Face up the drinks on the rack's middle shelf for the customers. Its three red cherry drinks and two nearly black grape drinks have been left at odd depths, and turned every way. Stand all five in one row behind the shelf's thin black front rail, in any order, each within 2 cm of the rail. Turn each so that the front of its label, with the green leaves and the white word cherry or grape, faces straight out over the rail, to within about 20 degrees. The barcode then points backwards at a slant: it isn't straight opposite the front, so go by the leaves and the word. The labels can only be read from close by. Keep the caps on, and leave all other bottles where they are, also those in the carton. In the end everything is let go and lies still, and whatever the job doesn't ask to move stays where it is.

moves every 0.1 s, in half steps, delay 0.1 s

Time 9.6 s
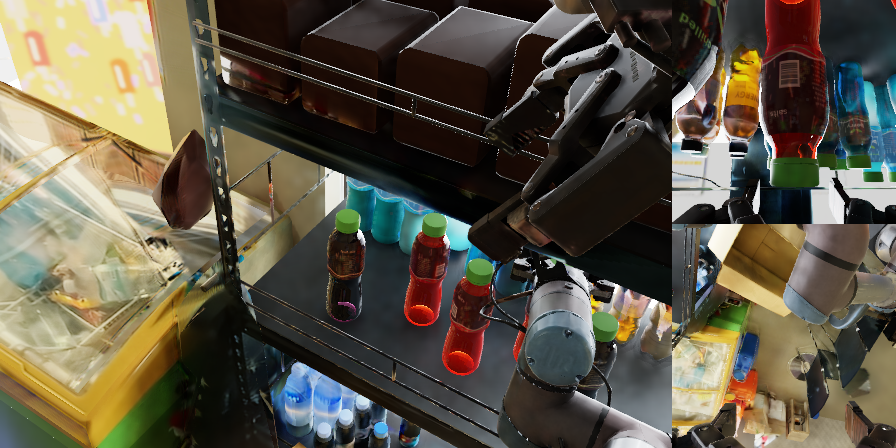C539 R518558330443580519474504404088 L587682457529533590405497532059

L500524513500480500500
L500522508500484500500
L500516506500490500495
L501512504500494500495
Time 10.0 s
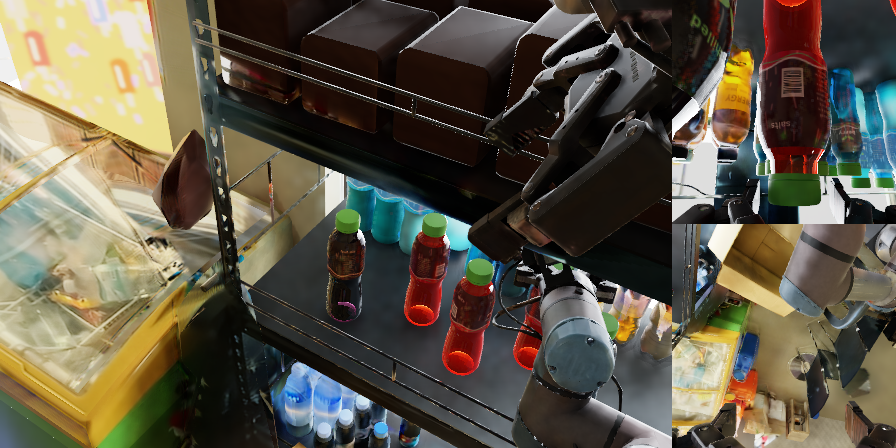C539 R518558330443580519474504404088 L587685458522534592403497524060

L499508502500496500468
L499504502500498500468
L500502500500500500472
L500500500500500500473
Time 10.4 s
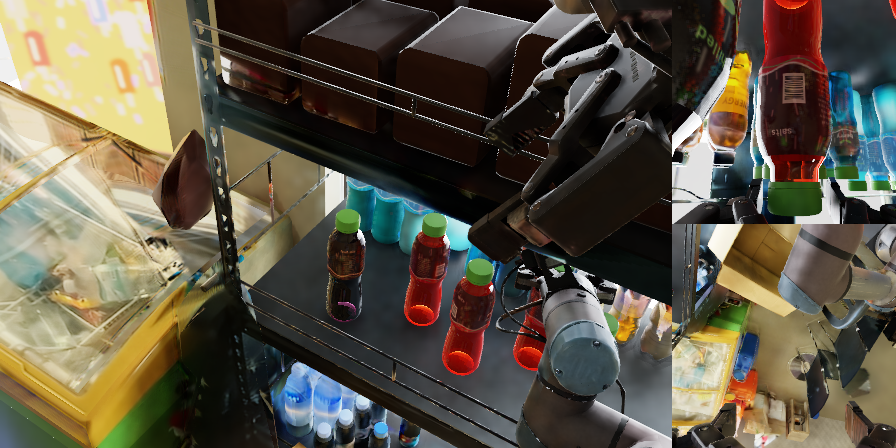C539 R518558330443580519474504404088 L587686459520534592402497522042

L500500500500500500486
L500500500500500500486
L500488500500500500486
L501476498
L501464498
L501452498
L501454498
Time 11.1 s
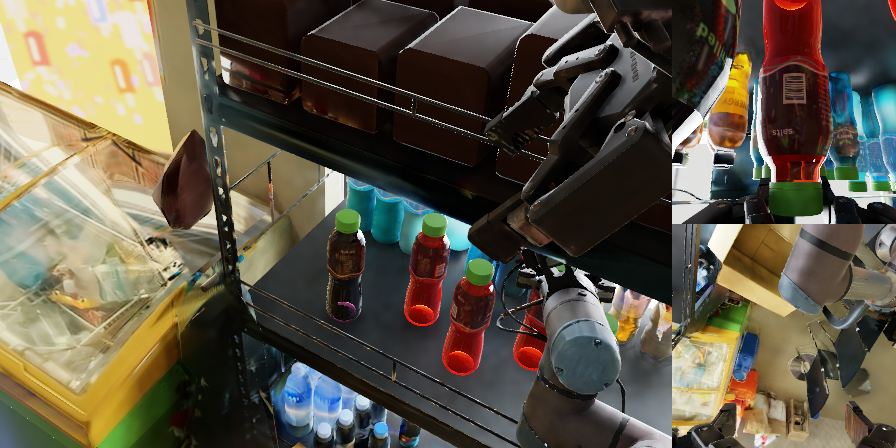C539 R518558330443580519474504404088 L587685459519534592402497522041

L500460500
L500470500
L500478500
L500482500
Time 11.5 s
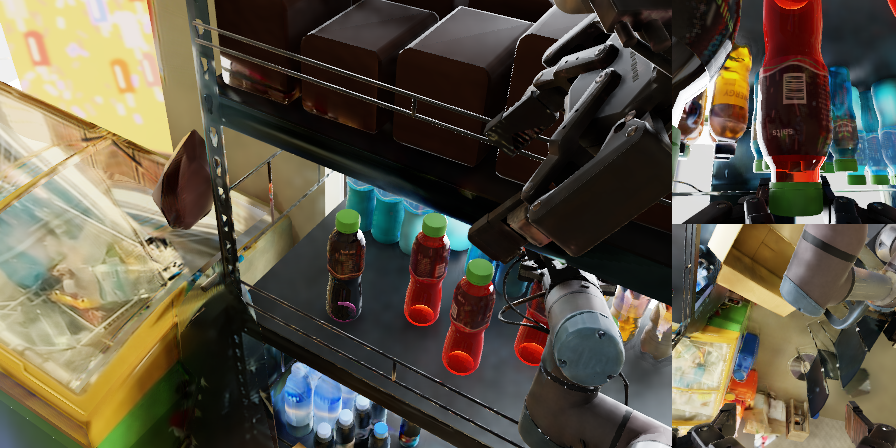C539 R518558330443580519474504404088 L587682459519534592402497522041

L500484500
L500484500
L500488500
L500492500
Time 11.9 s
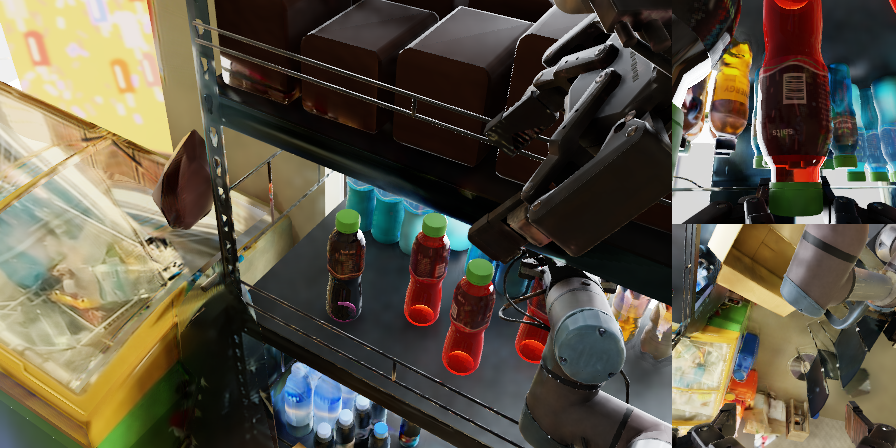C539 R518558330443580519474504404088 L587681459520534592402497522041

hold
hold
hold
L500504500
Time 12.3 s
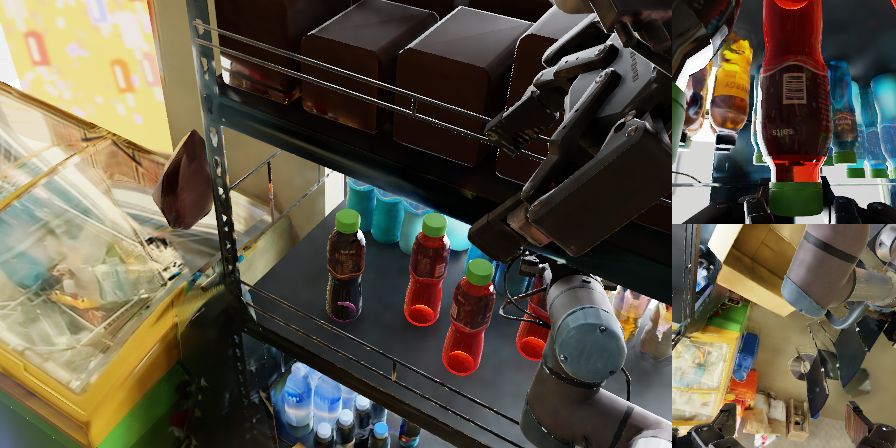C539 R518558330443580519474504404088 L587679459520533592402497522041

L500504500
L498504493500508500490
L497504489500514500490
L492504479500528500490
L486502471500538500490
L482500463500548500490
L481500459499554502490
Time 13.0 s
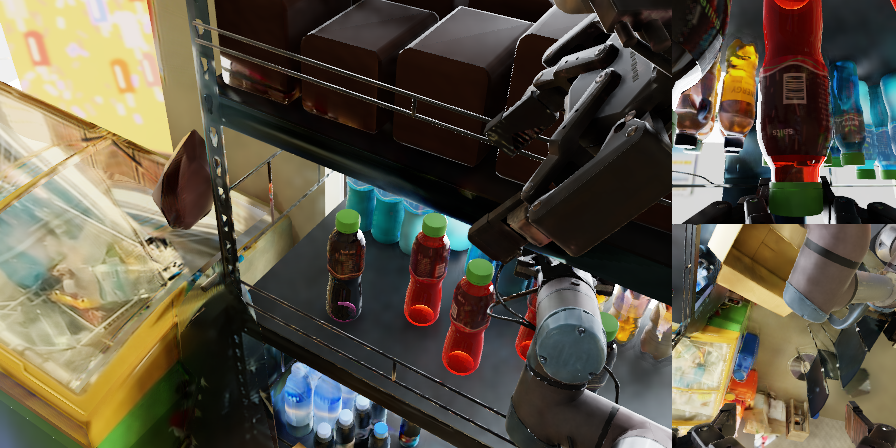C539 R518558330443580519474504404088 L587680457529534590405497531041

L480500456499556502490
L479500454499558502490
L479500452499558502490
L477498451500558500490
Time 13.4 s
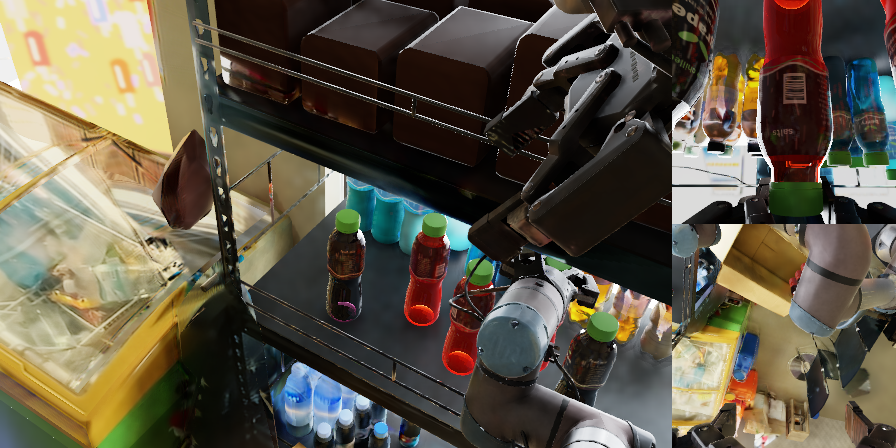C539 R518558330443580519474504404088 L585680452548534581415497552041

L477498451498558499490
L477500451498558499490
L477500451498558501490
L477498451498558499490
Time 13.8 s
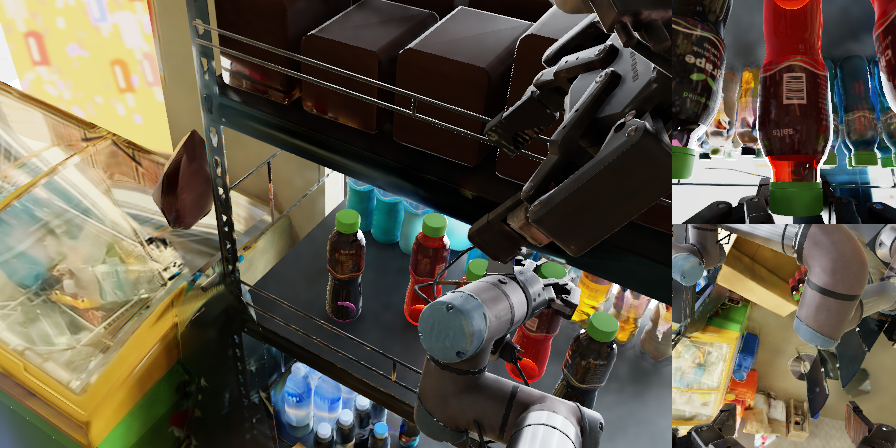C539 R518558330443580519474504404088 L582680446566535567430497571041

L475500451500558500490
L475504451498558499490
L480508463498544501490
L480510463498544501490
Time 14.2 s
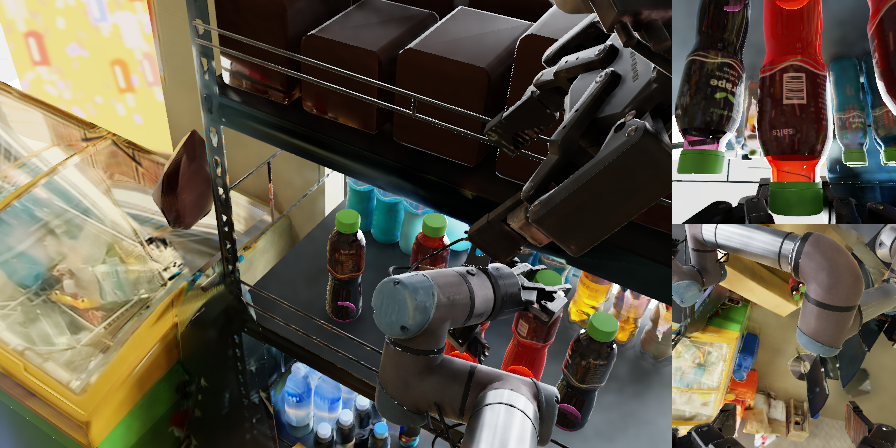C539 R518558330443580519474504404088 L579679440581535546451497587041

L480512463498544501490
L486512471500536500490
L483514468500538500490
L481516465498542499490
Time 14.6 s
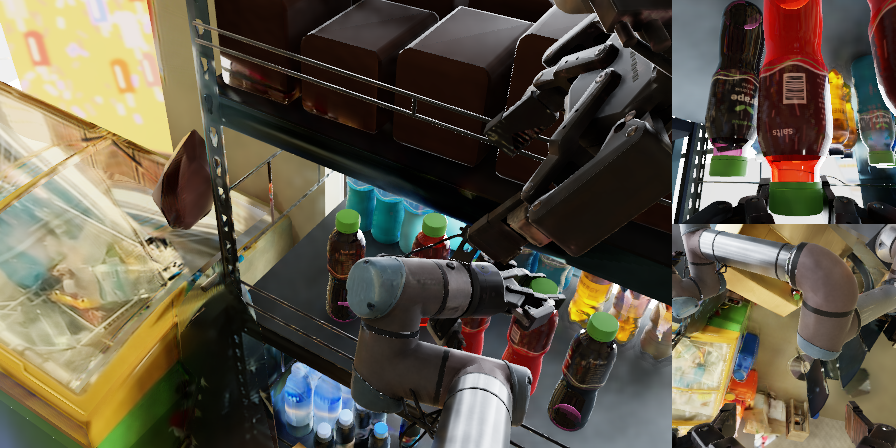C539 R518558330443580519474504404088 L578680436587536534465497593041

L485514473498534499490
L482514469498538499490
L482514469498538499490
L483514472498534499490
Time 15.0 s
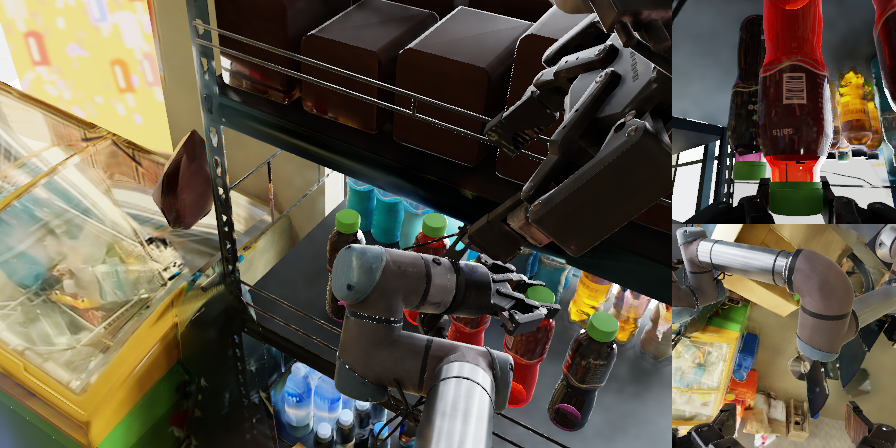C539 R518558330443580519474504404088 L576681432591536520480498598041

L483514472498534499490
L483514472498534499490
L485514473498532499490
L483514474498532499490
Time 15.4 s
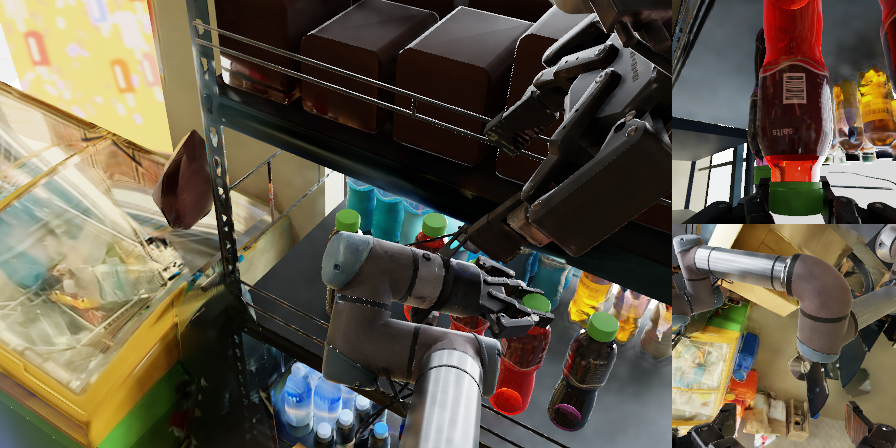C539 R518558330443580519474504404088 L574682429593536506494498600041

L485512474498532499490
L484512476498530499490
L486512477498528499490
L487510479498524499490
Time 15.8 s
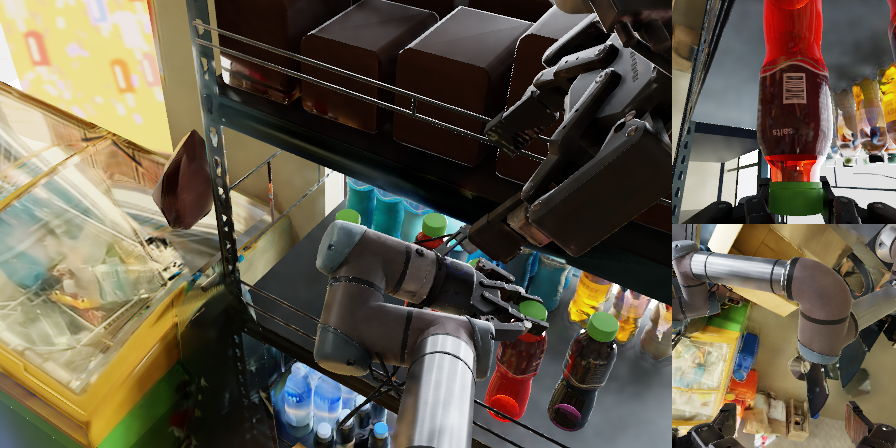C539 R518558330443580519474504404088 L572683425593537492509498600041

L489510480498522499490
L490510484498518499490
L490510484498518499490
L491510487498516499490
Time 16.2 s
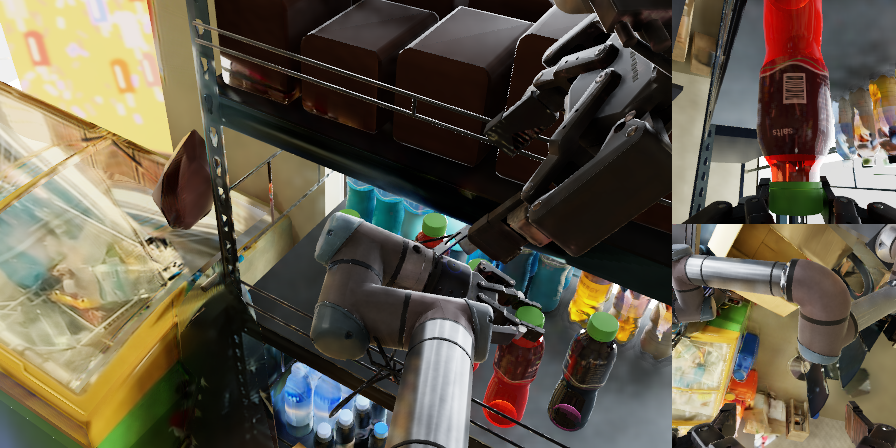C539 R518558330443580519474504404088 L571683423592537485517499599041

L491510487498516499490
L493508489500514500490
L493508489500512500490
L494508492500510500490
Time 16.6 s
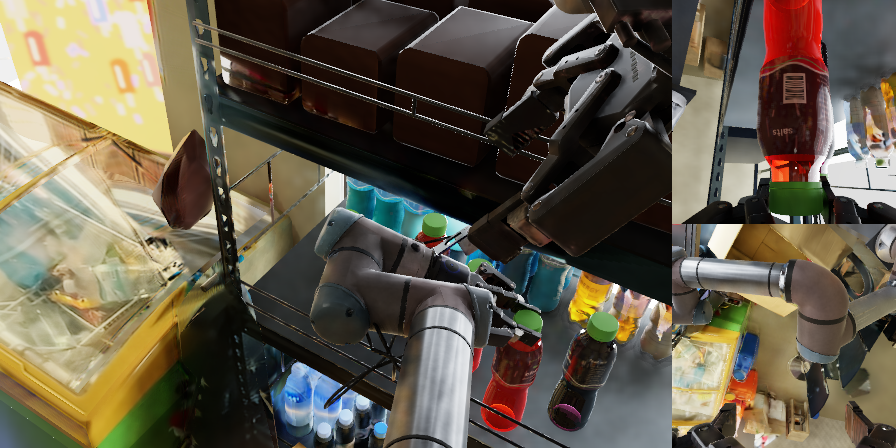C539 R518558330443580519474504404088 L570684422590537478524499597041

L494508494498508499490
L494510494498508499490
L494508494498508499490
L494508494498508499490
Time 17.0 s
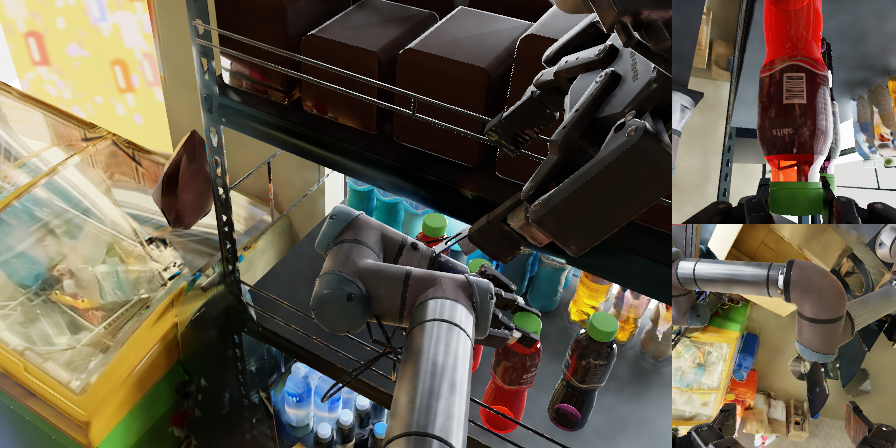C539 R518558330443580519474504404088 L570684421590537475527499596041

L495510494498506501490
L497512497
L498514499
L498514499
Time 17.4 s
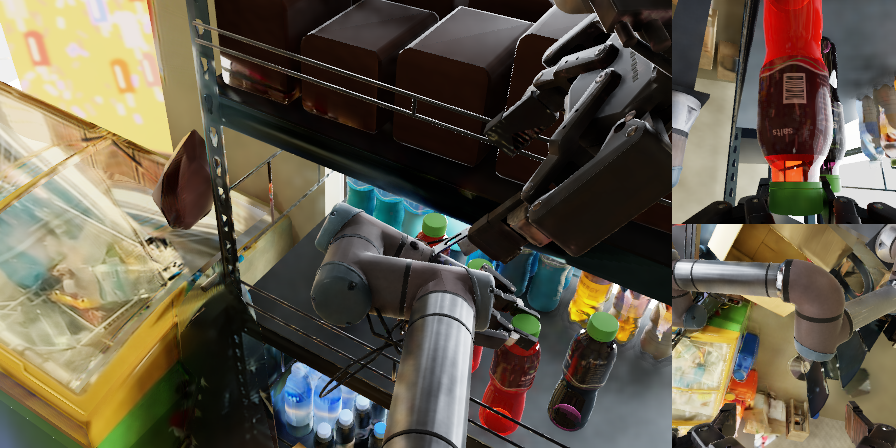C539 R518558330443580519474504404088 L569684420589537473530499595041

L499514502
L499514502
L499512502
L500512500
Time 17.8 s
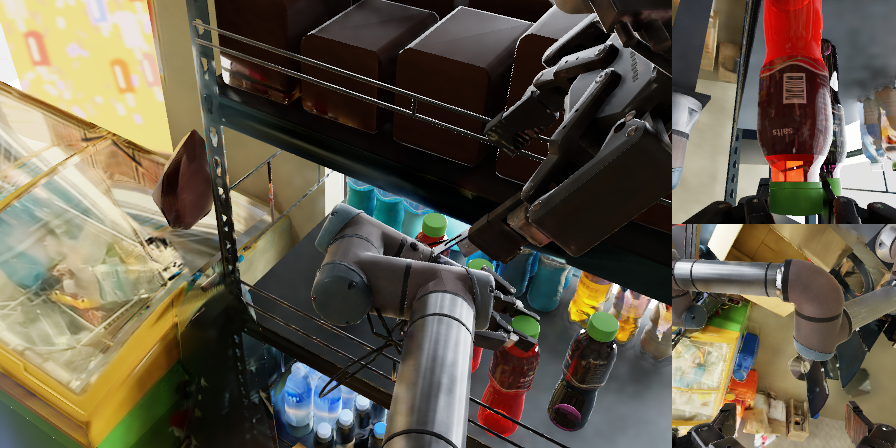C539 R518558330443580519474504404088 L569685420589537472530499595041

L500510500
L500510500500500500518
L500510500500500500518
L498510499500500500518
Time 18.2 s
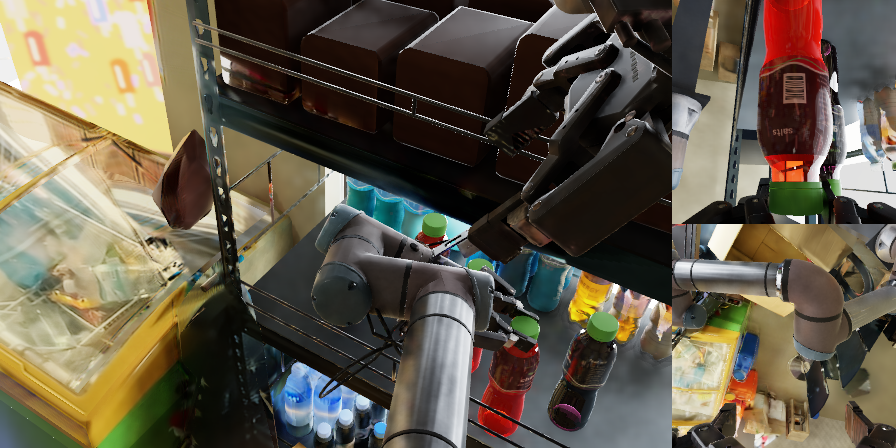C539 R518558330443580519474504404088 L569685420589537472530499595041

L498508499500500500518
L498506499498500499508
L500506500
hold
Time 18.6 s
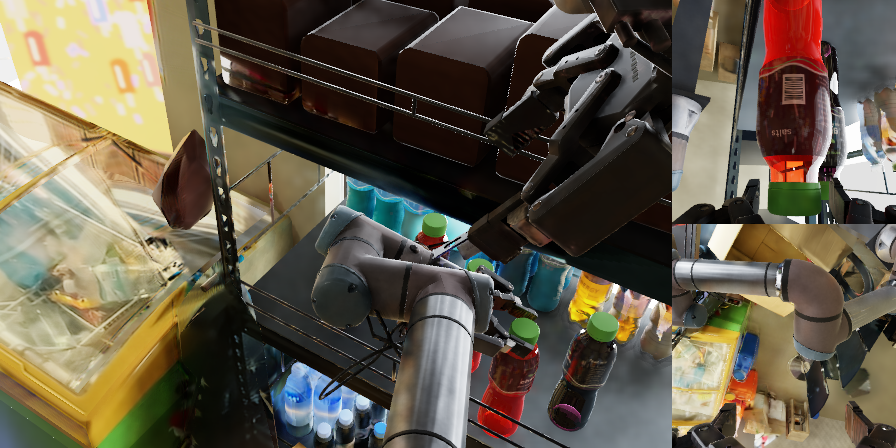C539 R518558330443580519474504404088 L569686420589537472530499595059

hold
hold
hold
L499496502
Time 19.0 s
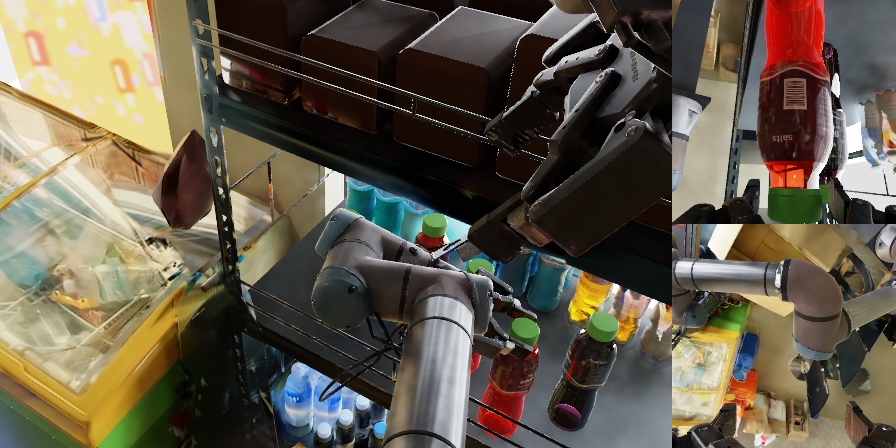C539 R518558330443580519474504404088 L569687420589537472530500595059

L500496500
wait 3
L500498500502494501500
L499498502502490501500
L499496502502482501500
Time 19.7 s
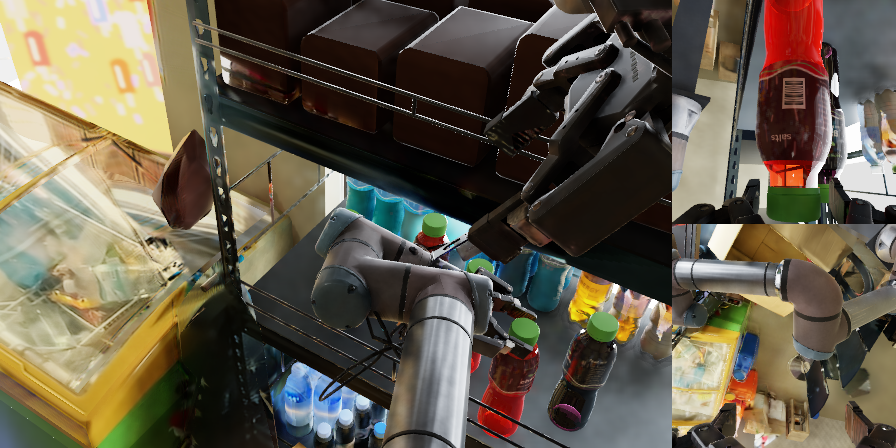C539 R518558330443580519474504404088 L569687420589537473530500596059

L501494502502476499500
L501494502501470498500
L501494502501468498500
L499494502501464498500
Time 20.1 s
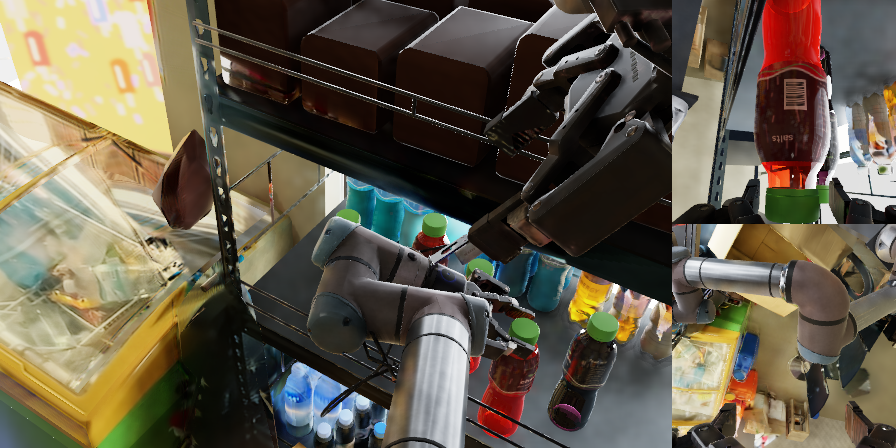C539 R518558330443580519474504404088 L569687421591537483519499598059

L499494502501462498500
L499494502502458499500
L501494502502456499500
L501494502502450499500
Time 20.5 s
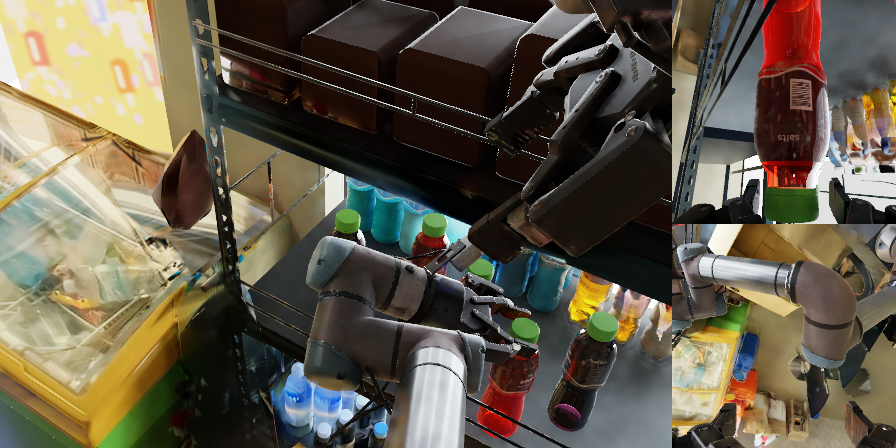C539 R518558330443580519474504404088 L569687422593537496505499600059

L501492504502446499500
L499492504501440498500
L498492506501436496500
L498490506501434496500
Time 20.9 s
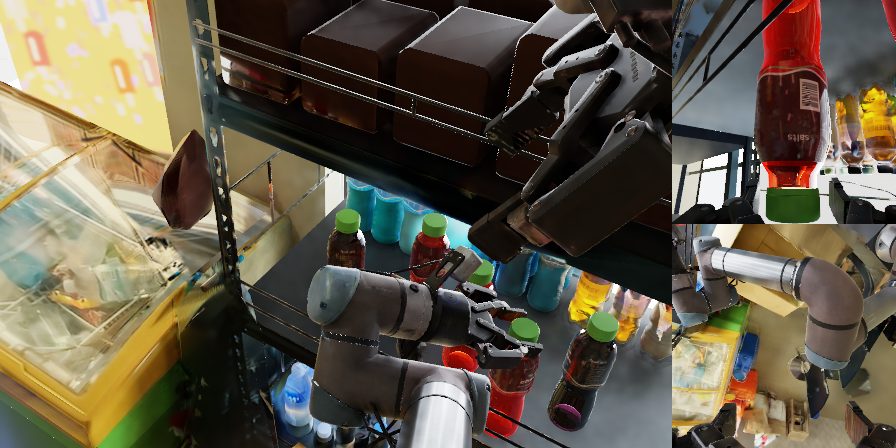C539 R518558330443580519474504404088 L569687422591537516483498599059

L496490505503432497500
L496490505503432497500
L494490505503432497500
L494490505503432497500
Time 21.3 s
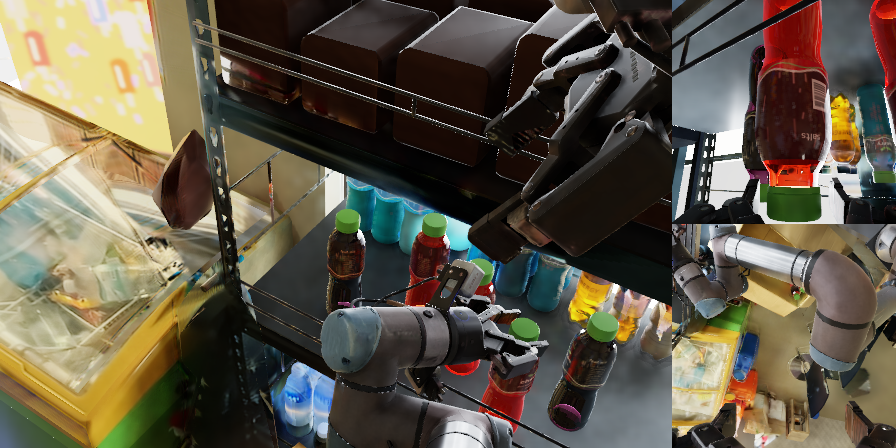C539 R518558330443580519474504404088 L569687423584537541457497590059

L493490504503432497500
L493492504503432497500
L493492504503432497500
L493492504503440497500
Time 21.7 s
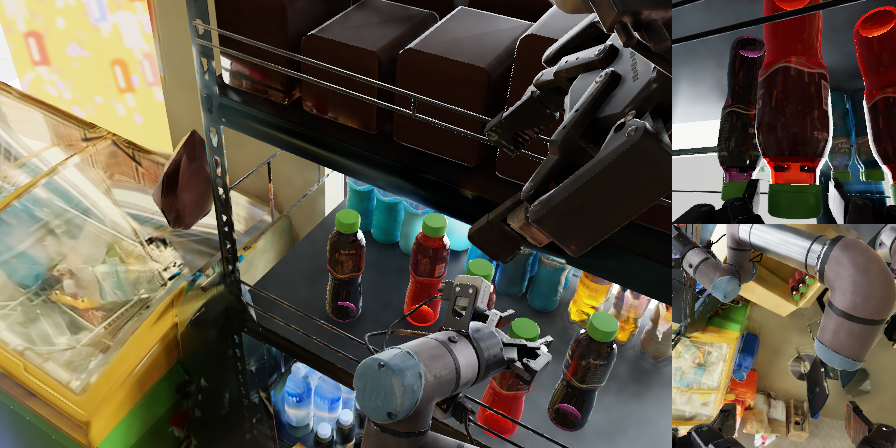C539 R518558330443580519474504404088 L568686424569535563433497574059

L493492502502448499500
L494494500501464498500
L496494499501478498500
L499496498500488500500
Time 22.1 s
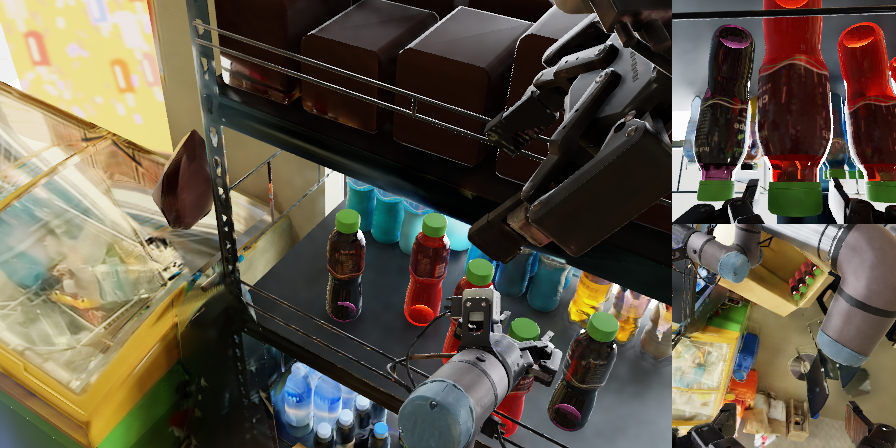C539 R518558330443580519474504404088 L568686425552534578418497557059

L501496498500494500500
hold
hold
hold
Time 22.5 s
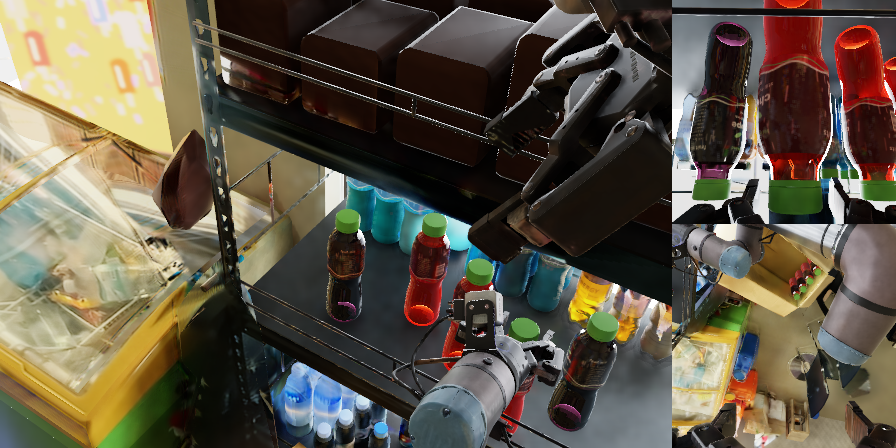C539 R518558330443580519474504404088 L568685424550534579416497555059

hold
hold
L500500500500500500468
L500502500500500500468
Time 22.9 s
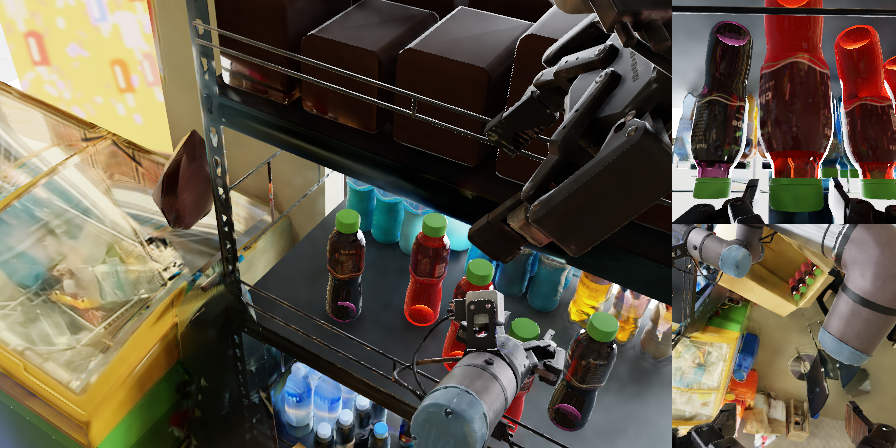C539 R518558330443580519474504404088 L568685424550534579416497554059

L500502500500500500468
hold
L500500500500500500485
L500500500500500500487
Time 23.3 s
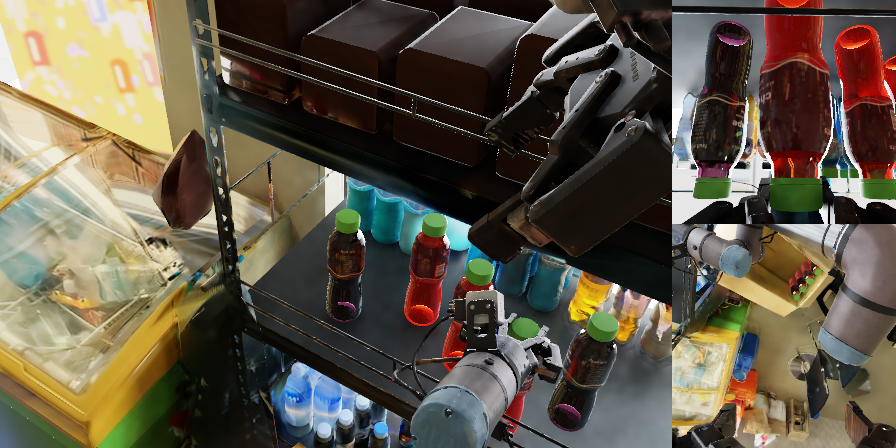C539 R518558330443580519474504404088 L568685424550534579416497554041

L500490500500500500487
L500478500500500500487
L500480500
L500480500
L500482500
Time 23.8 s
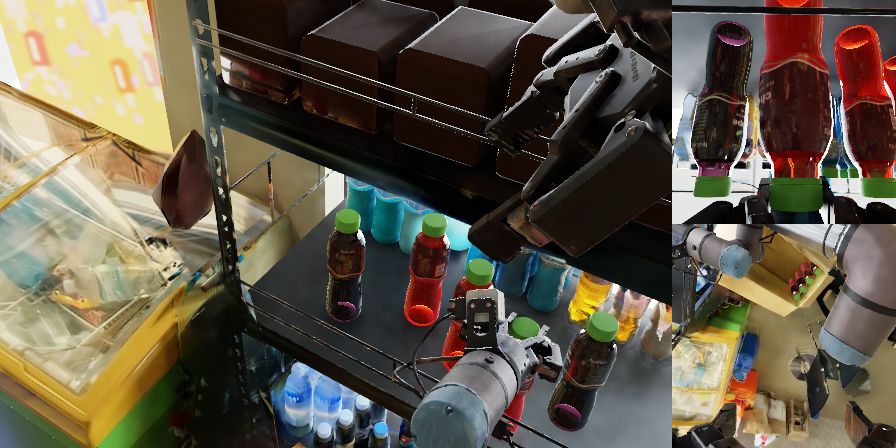C539 R518558330443580519474504404088 L568685424550535579416497554041

L499486502
L499488502
L499490502
L500494500
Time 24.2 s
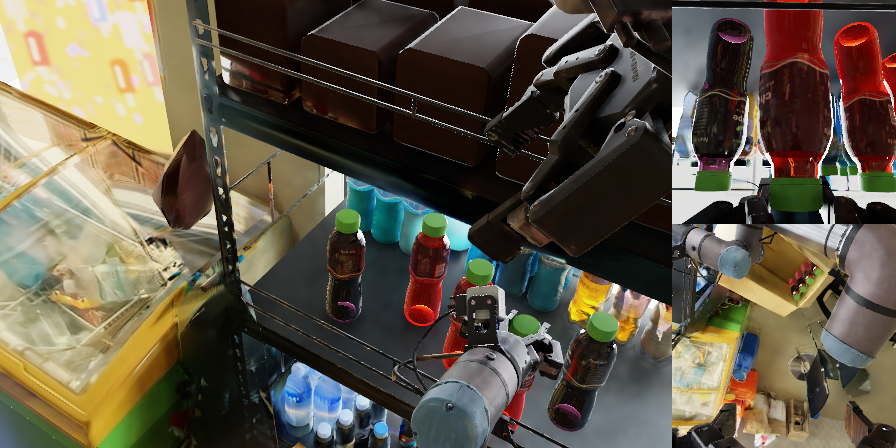C539 R518558330443580519474504404088 L568683424550535579416497554041

hold
hold
hold
hold
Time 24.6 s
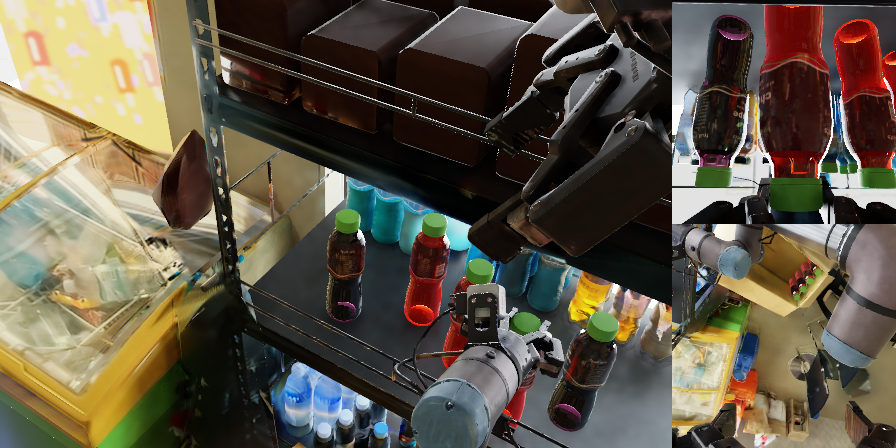C539 R518558330443580519474504404088 L568682424550534579416497554040

hold
L500502500500508500490
L502504499500516500490
L502504499500530500490
L505506497498542501490
L505508497498552501490
L506506495498558501490
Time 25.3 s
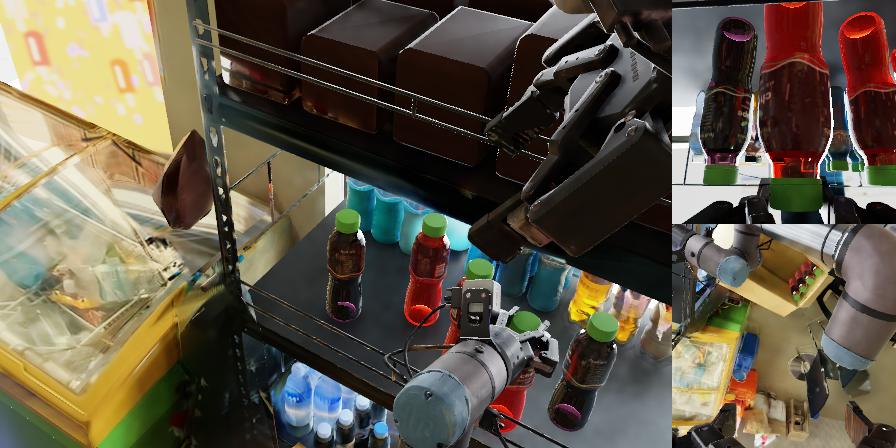C539 R518558330443580519474504404088 L568682424558534574422497563040

L506506494498562501490
L504506493498562501490
L504506493498564501490
L502506492498564501490
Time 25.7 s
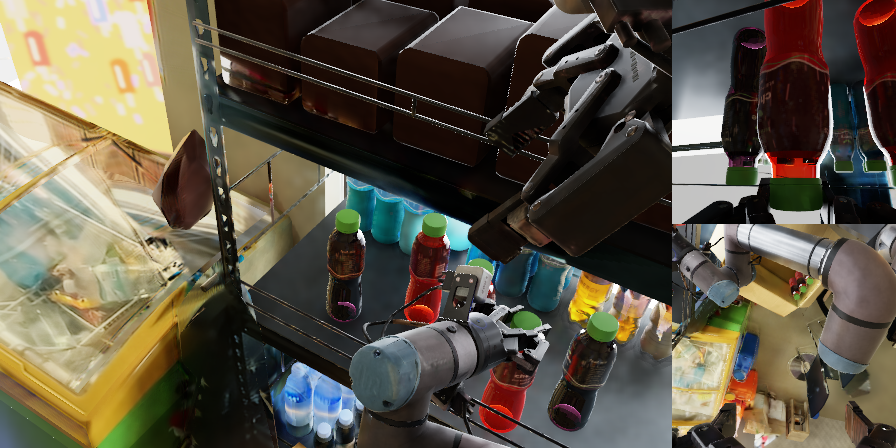C539 R518558330443580519474504404088 L569682423574535557440497580040

L502504492498564501490
L502504492498564499490
L502506492498562499490
L500506492498562499490
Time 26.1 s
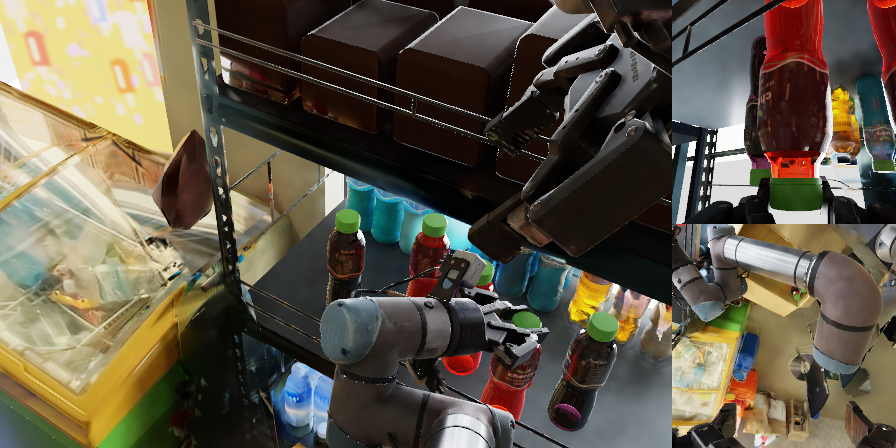C539 R518558330443580519474504404088 L569682423586536535464497593040

L500508492496560499490
L500508494496558499490
L500506494496552499490
L500506494498548499490
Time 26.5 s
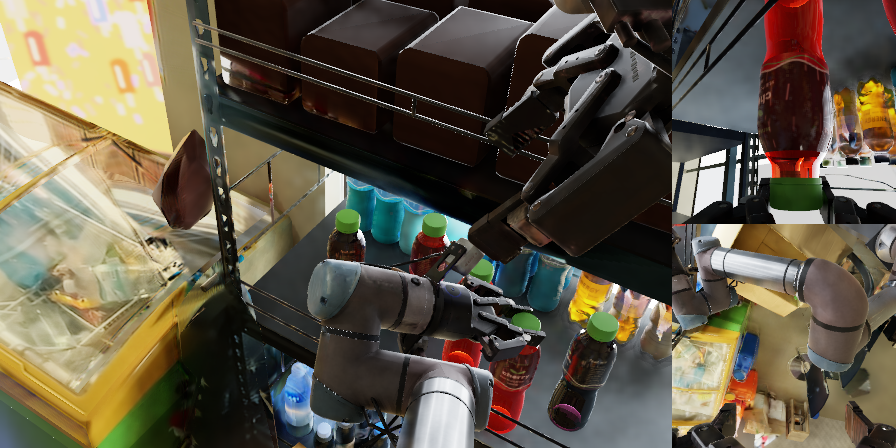C539 R518558330443580519474504404088 L569683422592537512488498599040

L500506494498544499490
L500506494498540499490
L500506494498538499490
L500506494498536499490
